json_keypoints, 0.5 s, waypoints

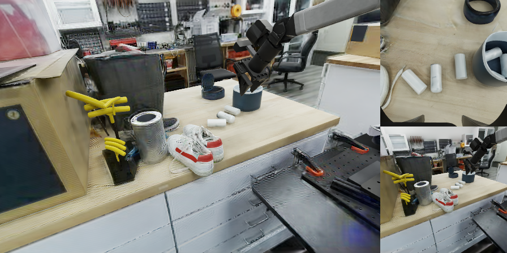R 454 96 154, 63 11 -77, 17 -99 -1, 57. Camera -95 582 404, 81 -34 -48, -42 -90 -8
{"arm": {"points": [377.5, 82.9, 246.3, 447.2, 134.4, 154.7, 460.0, 58.1, 154.2]}}

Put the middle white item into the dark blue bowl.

{"arm": {"points": [436.8, 112.4, 190.9, 499.1, 165.0, 94.8, 515.0, 89.4, 94.7]}}
